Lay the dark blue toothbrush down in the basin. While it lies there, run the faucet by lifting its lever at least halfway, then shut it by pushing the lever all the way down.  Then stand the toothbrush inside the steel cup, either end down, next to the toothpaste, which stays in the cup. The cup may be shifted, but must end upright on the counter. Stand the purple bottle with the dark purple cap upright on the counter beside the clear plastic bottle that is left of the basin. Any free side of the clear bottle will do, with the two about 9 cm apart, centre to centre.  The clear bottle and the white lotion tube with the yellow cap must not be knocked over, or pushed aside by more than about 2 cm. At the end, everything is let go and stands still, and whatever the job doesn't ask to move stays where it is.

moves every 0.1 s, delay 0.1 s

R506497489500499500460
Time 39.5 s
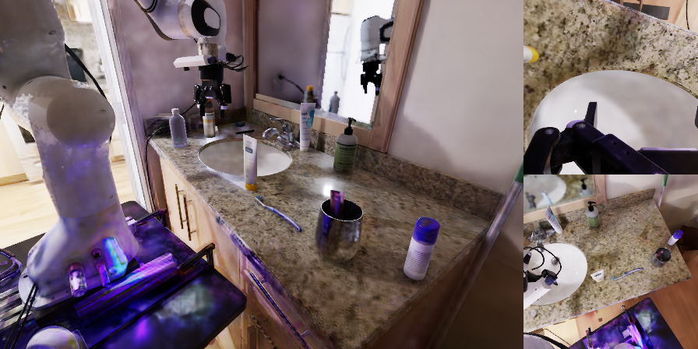C526 R458554463496598479419509558089e415443375

R512495478500498500460
R524490458502491500460
R533485441503483499464
R540479428506474498479
R541475422507468497489
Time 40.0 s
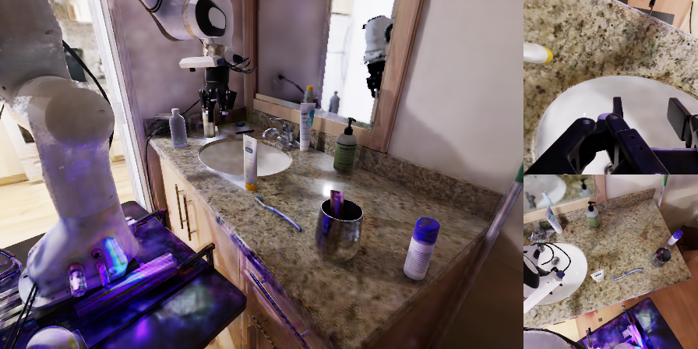C526 R465554454495597478413506550042e414443371

R540476422509465497500
R539478424509464497500
R540483426509463498500
R541487428509462498500
R543493430509462499500
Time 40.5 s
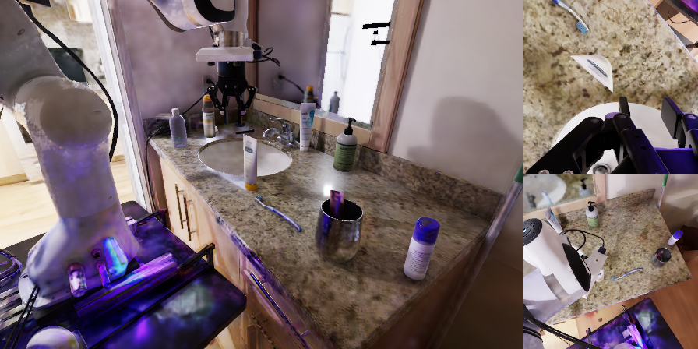C526 R482547428500599486400502509037e405443353

R544497432508462500500
R543504435507463501500
R543509438507463501500
R540516445506466501500
R537521450505470501500
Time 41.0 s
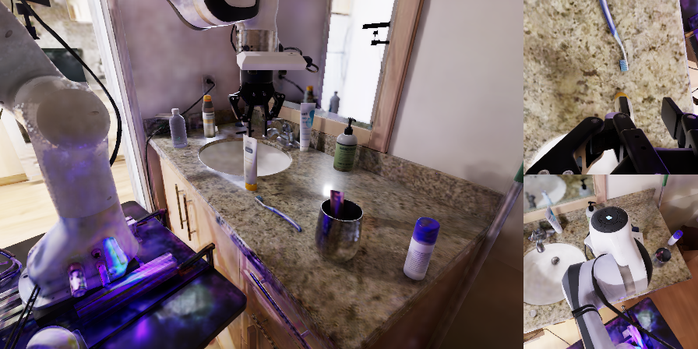C526 R499549403500600497407499463037e403445343

R532524458502477500500
R529527465500483499500
R524525474498490499500
R519522480498494499500
R514514488498496498500
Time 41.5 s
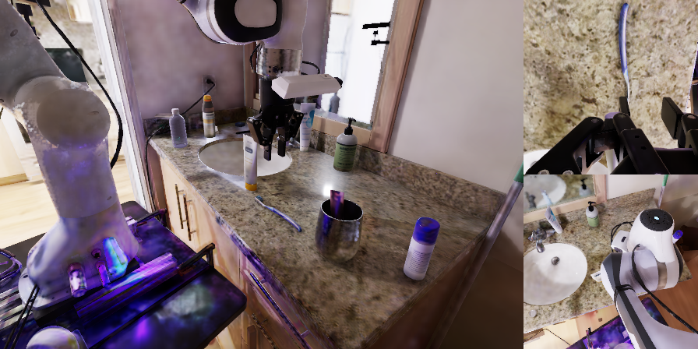C526 R508557388498600502418500443037e408445342

R511506493498497498500
R508501496498497498500
R507499497499498498500
R507498497499498498500
R507498497499498498500
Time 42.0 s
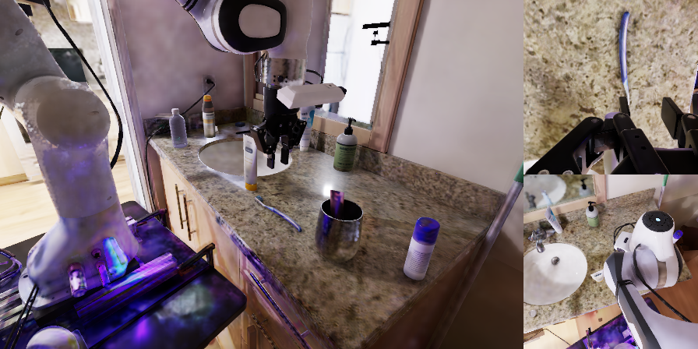C526 R510560386498600501419499442037e410444344

R506498497
R504499498
R503499499
R501500499
hold
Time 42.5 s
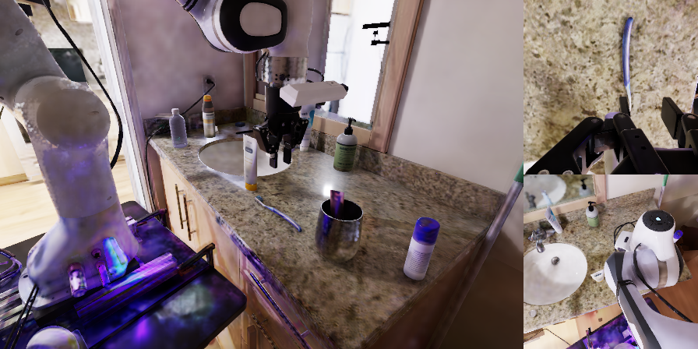C526 R511559386500600500420500441037e411444344

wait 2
R500513501
R501526501
R501546502
R499563503
R497566505
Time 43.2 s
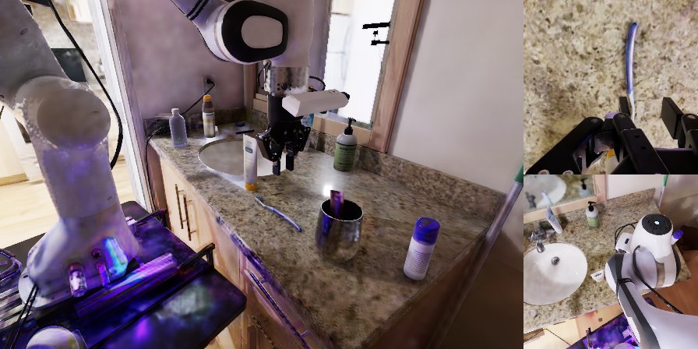C526 R513566385501600500420501440037e414444348

R496564507
R496553507
R497543506
R497534506
R496527505
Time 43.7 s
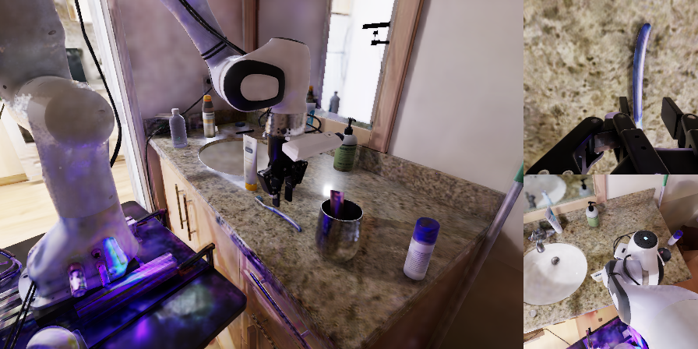C526 R513586385501600498421499439037e427444362

R495521505503502501500
R495517505503502501500
R495514505503502501500
R494512505503502501500
R494509506503502501500
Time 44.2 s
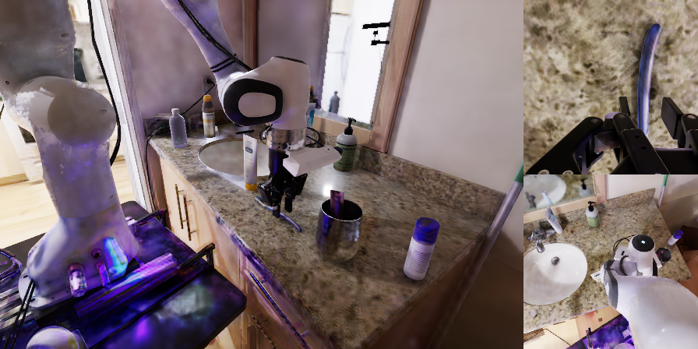C526 R514593385500600498421499438037e433445370

R494506506503502501500
R495503507503503501500
R495502507503503500500
R495501507503503500500
R495501507503503500500
